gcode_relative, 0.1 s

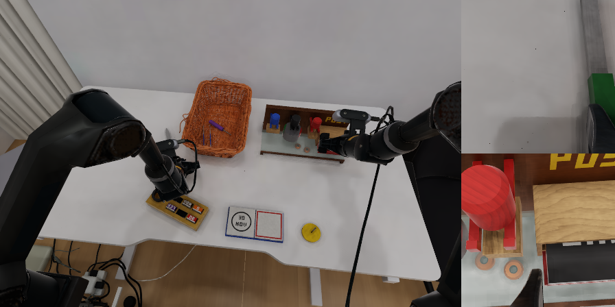R 463 -310 84, 63 -2 -78, -2 -100 1, 86. L 383 182 12, 64 29 -71, 41 -91 0, 14. Camera -1 -35 681, 55 6 -83, 10 -99 0

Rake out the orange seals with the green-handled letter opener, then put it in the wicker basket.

T1 G91 G1 X0.0 Y0.0 Z0.0 A0.0 B0.0 C0.0 S86.4
T2 G91 G1 X-0.1 Y0.4 Z3.0 A0.0 B0.0 C0.0 S1.5
